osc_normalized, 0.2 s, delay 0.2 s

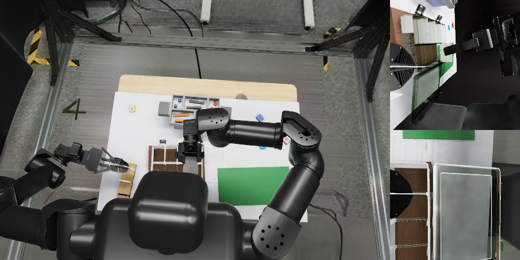R 257 -31 81, -25 -1 -97, -4 100 0, 1. L 243 207 85, -16 -98 -11, -99 16 0, 0. Camera 11 -47 1252, 32 0 -95, 5 -100 1

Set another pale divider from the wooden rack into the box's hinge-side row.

[0.005, -0.003, -0.063, 0.004, 0.021, 0.002, 1.00, 0.006, -0.008, 0.015, 0.005, -0.012, -0.009, 1.00]
